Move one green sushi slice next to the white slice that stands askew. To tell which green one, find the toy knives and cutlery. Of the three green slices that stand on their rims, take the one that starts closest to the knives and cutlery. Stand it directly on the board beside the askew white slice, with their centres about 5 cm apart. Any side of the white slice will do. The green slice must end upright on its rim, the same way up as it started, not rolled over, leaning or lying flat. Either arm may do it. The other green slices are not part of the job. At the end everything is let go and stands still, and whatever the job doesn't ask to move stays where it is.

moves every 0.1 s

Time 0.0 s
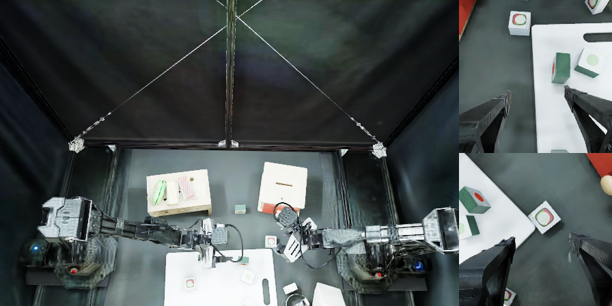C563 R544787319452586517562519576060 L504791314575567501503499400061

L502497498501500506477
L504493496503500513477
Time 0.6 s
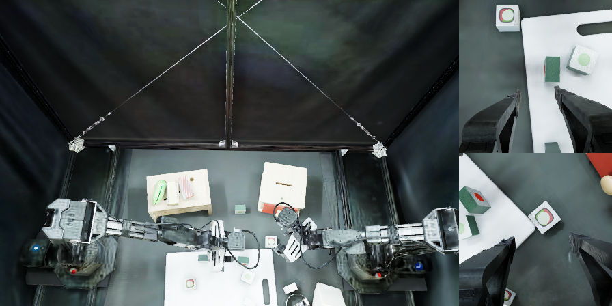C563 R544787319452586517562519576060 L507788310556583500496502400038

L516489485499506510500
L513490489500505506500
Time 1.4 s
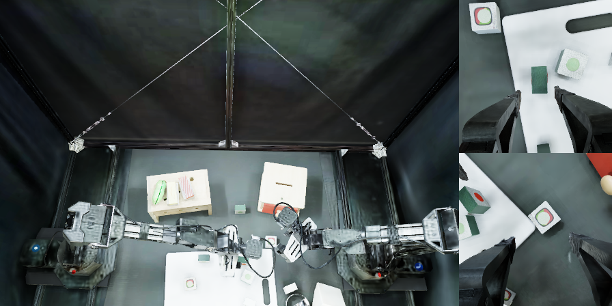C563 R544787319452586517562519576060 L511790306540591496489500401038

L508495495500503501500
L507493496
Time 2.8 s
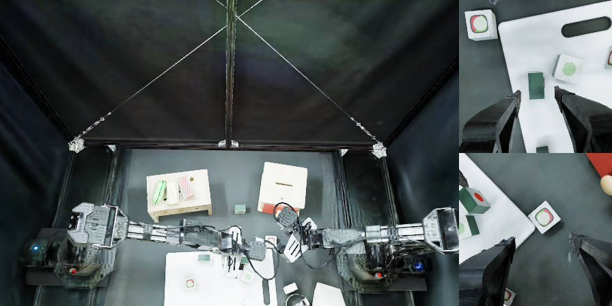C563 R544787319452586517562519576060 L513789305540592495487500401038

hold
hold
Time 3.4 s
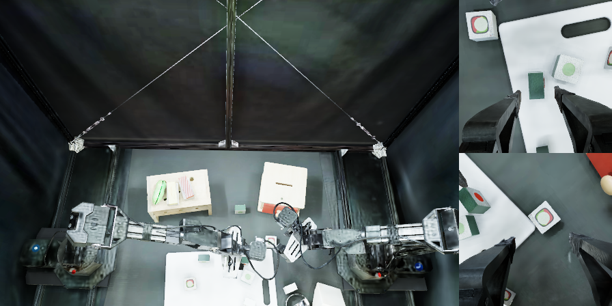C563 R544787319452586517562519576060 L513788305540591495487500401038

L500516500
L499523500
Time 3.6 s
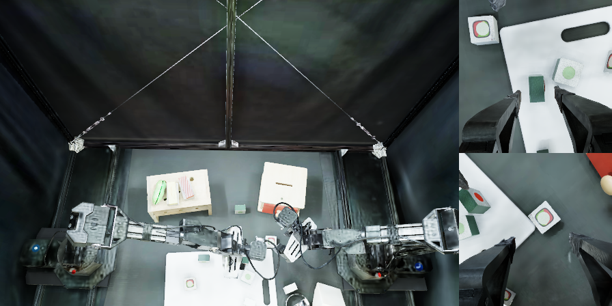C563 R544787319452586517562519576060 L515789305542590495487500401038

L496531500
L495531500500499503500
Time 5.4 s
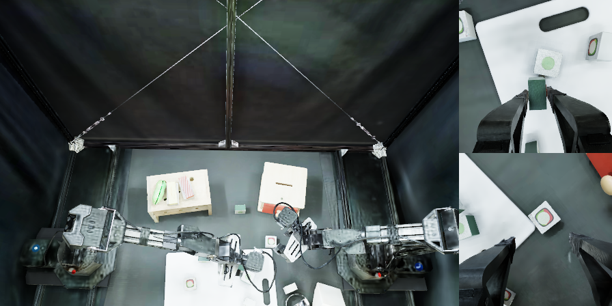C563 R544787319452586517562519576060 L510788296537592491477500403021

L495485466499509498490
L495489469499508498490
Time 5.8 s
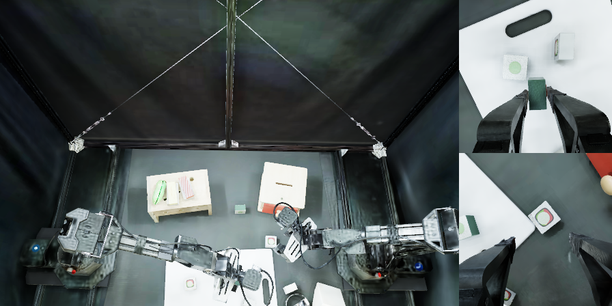C563 R544787319452586517562519576060 L508786286537592487468500405021

L497493485500504498490
L498497491
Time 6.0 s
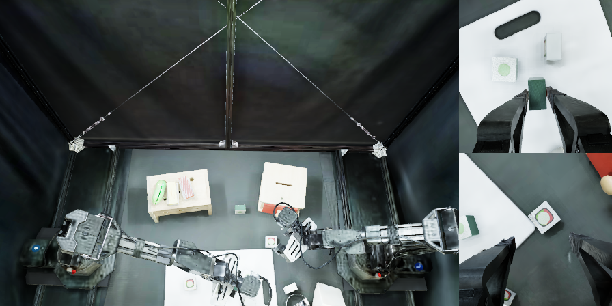C563 R544787319452586517562519576060 L507787283537592486465500406021

L498499494500502499490
L499501493
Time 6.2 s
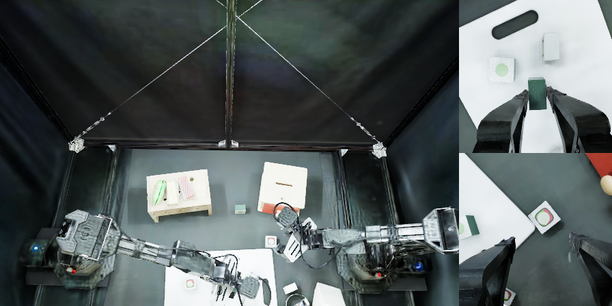C563 R544787319452586517562519576060 L507787282537592486465500406021

L498501492
L498503492500501499490
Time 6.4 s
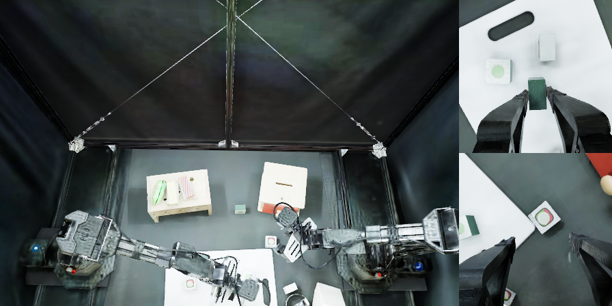C563 R544787319452586517562519576060 L507787281537592486464500407021

L499504494
L499505494499501500490
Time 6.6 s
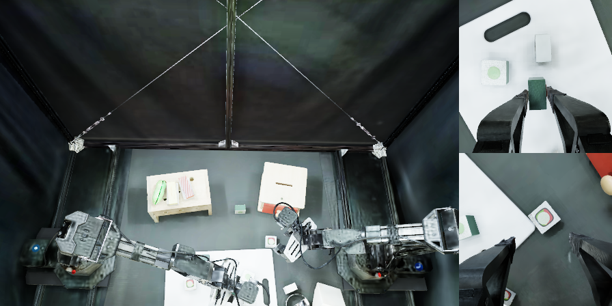C563 R544787319452586517562519576060 L507788280538591485463501407021

L498505495
L498504497
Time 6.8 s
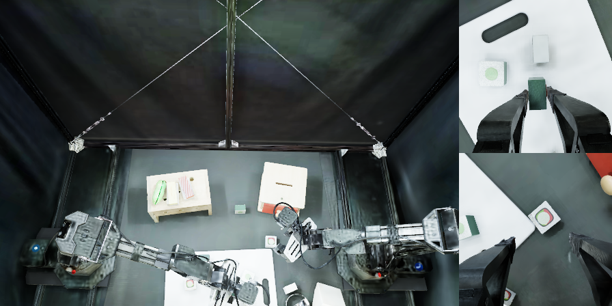C563 R544787319452586517562519576060 L506788279538591485463500407021

L499504499
L500503500
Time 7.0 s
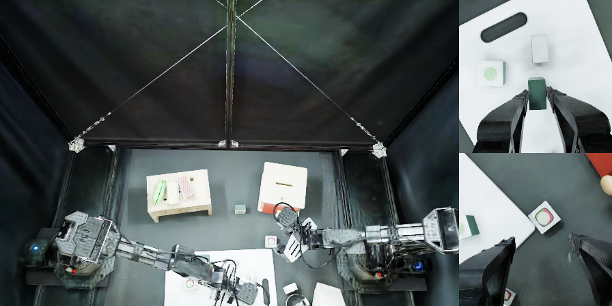C563 R544787319452586517562519576060 L506788279538591485463500407021

L500503500
L499502500
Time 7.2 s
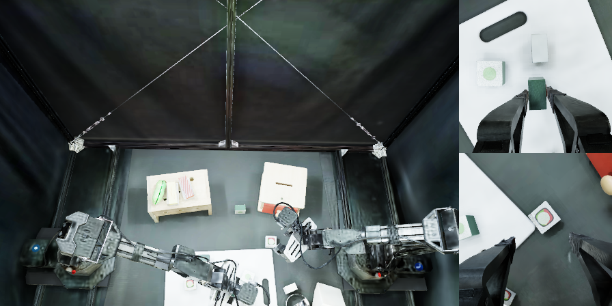C563 R544787319452586517562519576060 L506789279538591485462500407021

hold
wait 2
L502506499
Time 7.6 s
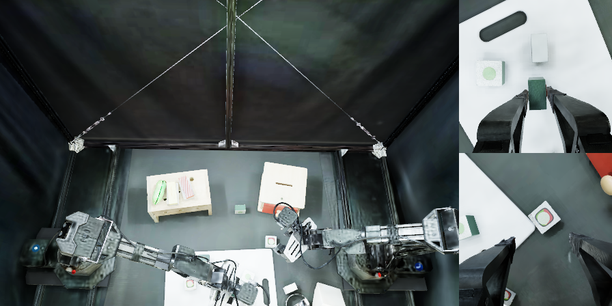C563 R544787319452586517562519576060 L506789279537591485463500407021

L504511497
L505513497
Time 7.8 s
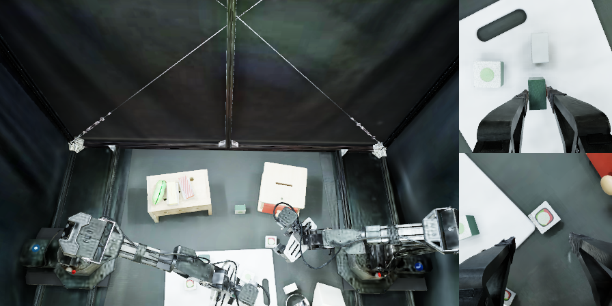C563 R544787319452586517562519576060 L506792278537592485463500407021

L505510496
L504506498
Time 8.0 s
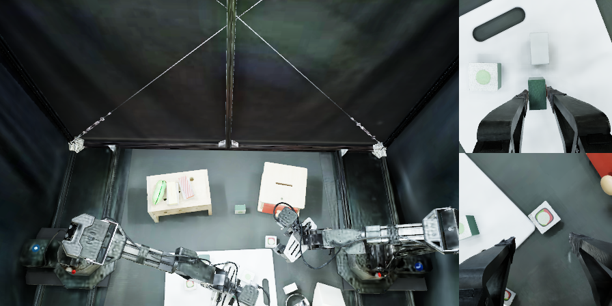C563 R544787319452586517562519576060 L507793278536592485462500407021

L503503499
L503500500
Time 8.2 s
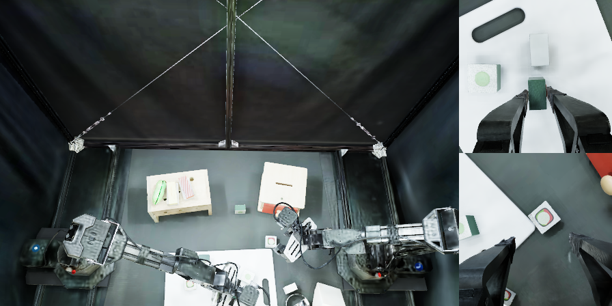C563 R544787319452586517562519576060 L507794278537592485462500407021

L502500499
L502500499500500499517
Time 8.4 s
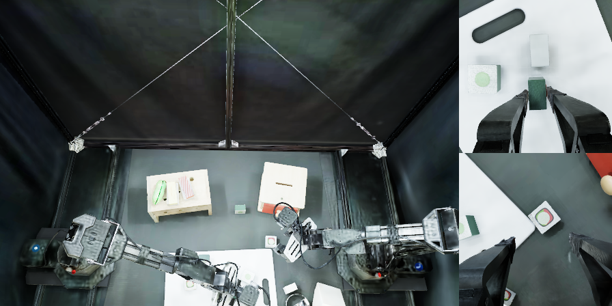C563 R544787319452586517562519576060 L507794278537592485462500407021

L502500500500500499517
L501500500500500500515
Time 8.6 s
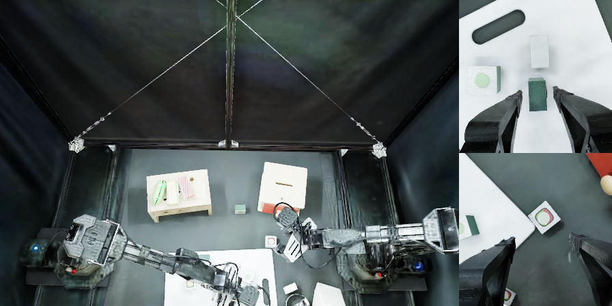C563 R544787319452586517562519576060 L508794278538591485462500407035

hold
hold
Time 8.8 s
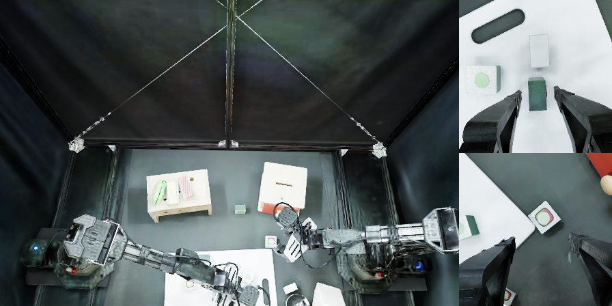C563 R544787319452586517562519576060 L507795278537592485462500407037

hold
hold
L501491500500500499508
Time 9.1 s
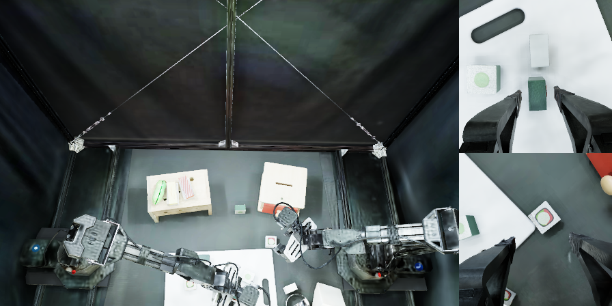C563 R544787319452586517562519576060 L507795278537592485462500407037

L500483501500500499508
L497471502500500499520
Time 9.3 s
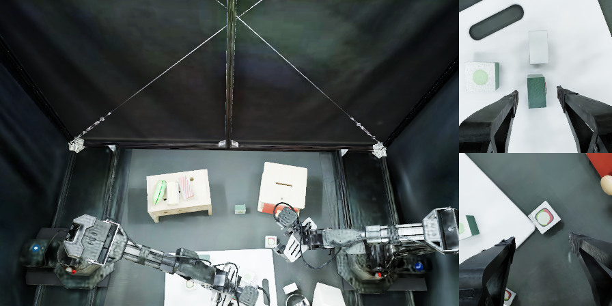C563 R544787319452586517562519576060 L506794278535592485462499407047

L495457503500500498516
L493454504500500497509
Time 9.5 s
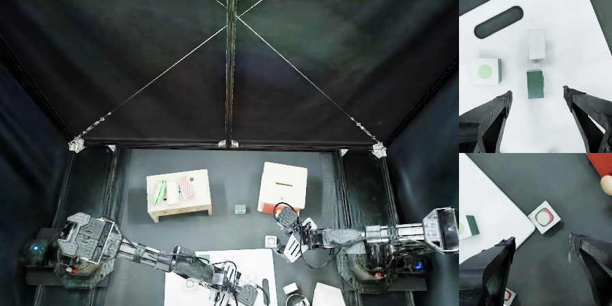C563 R544787319452586517562519576060 L505788278535592485461500408059

L491459505
L495472504
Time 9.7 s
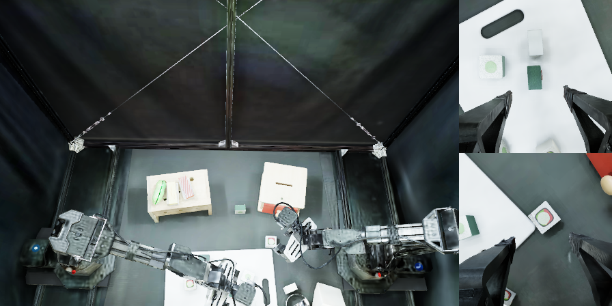C563 R544787319452586517562519576060 L504784279536592485461500408059

L497484503
L500491503
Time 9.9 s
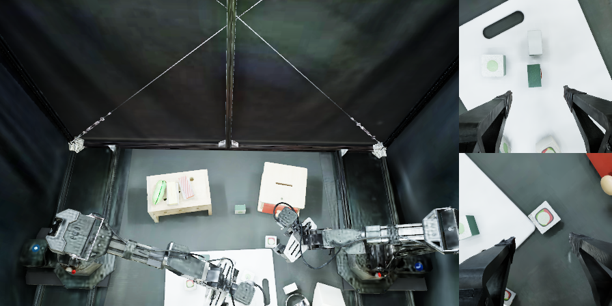C563 R544787319452586517562519576060 L503781279536592485461500408059

L499493503
L500494503
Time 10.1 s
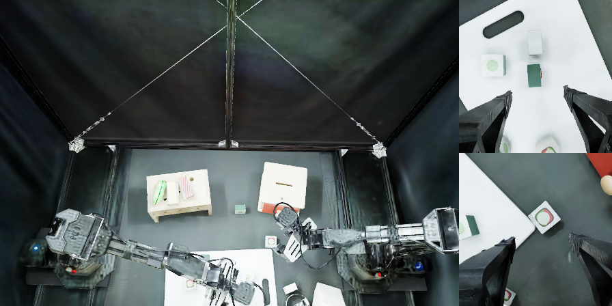C563 R544787319452586517562519576060 L503781279536592485461500408059

L500492503
L500494502
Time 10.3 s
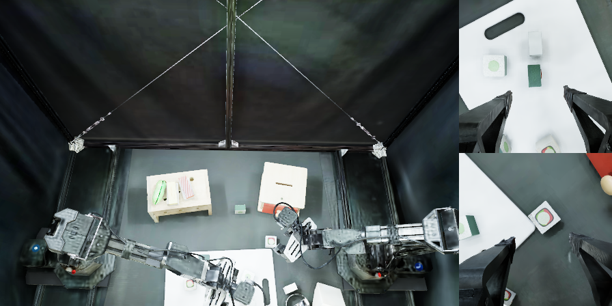C563 R544787319452586517562519576060 L503780279537592485461500408059

L499498502
L499501502
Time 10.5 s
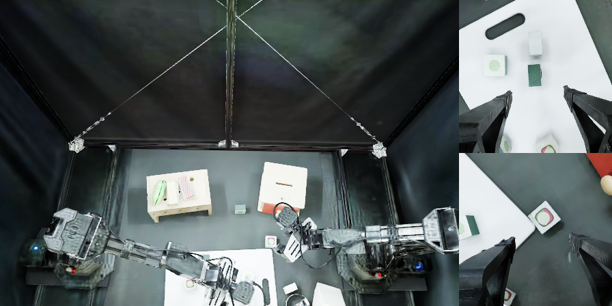C563 R544787319452586517562519576060 L503779279537592485461501408059

hold
hold
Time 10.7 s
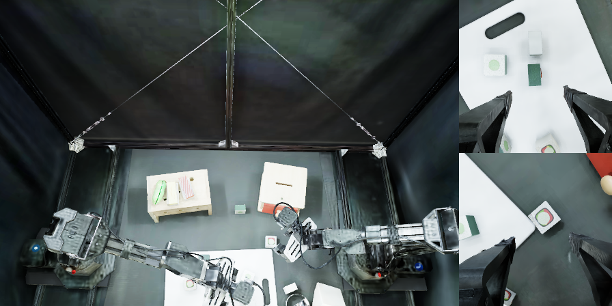C563 R544787319452586517562519576060 L503779279537592485461501408059

hold
hold
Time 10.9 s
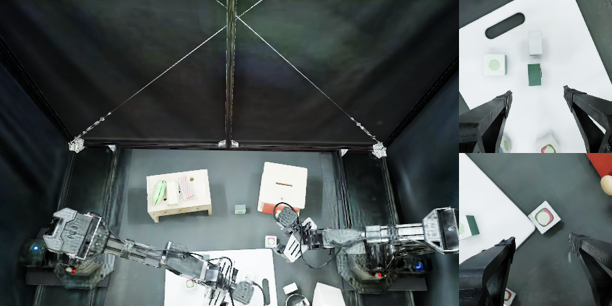C563 R544787319452586517562519576060 L503779279537592485461501408059

hold
hold
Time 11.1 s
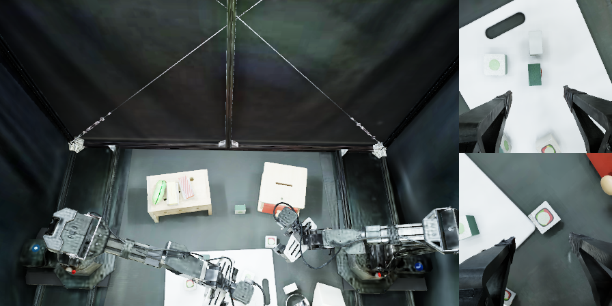C563 R544787319452586517562519576060 L503779279537592485461501408059

hold
hold
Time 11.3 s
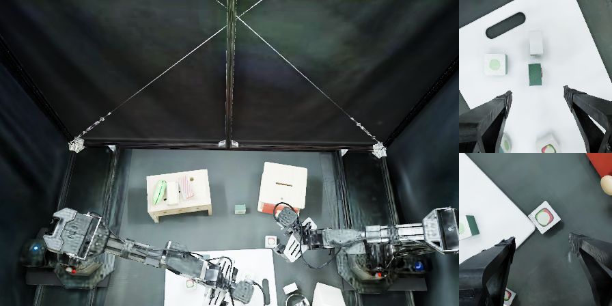C563 R544787319452586517562519576060 L503779279537592485462501408059

hold
hold
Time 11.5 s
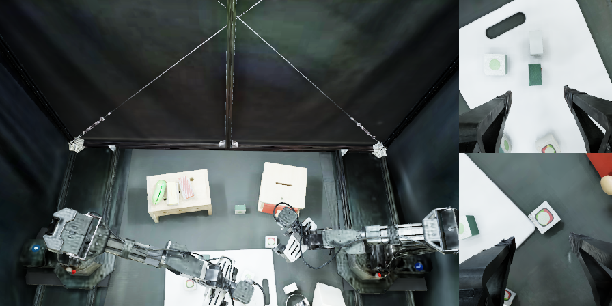C563 R544787319452586517562519576060 L503779279537592485462500408059

hold
hold
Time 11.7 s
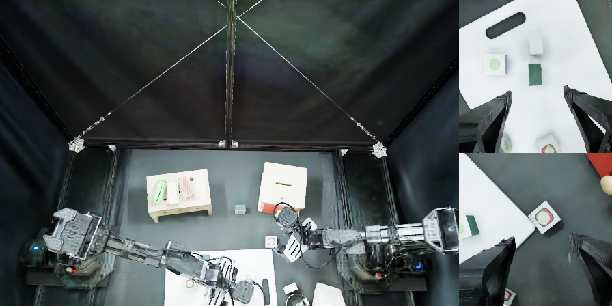C563 R544787319452586517562519576060 L503779279537592485462500408059

done
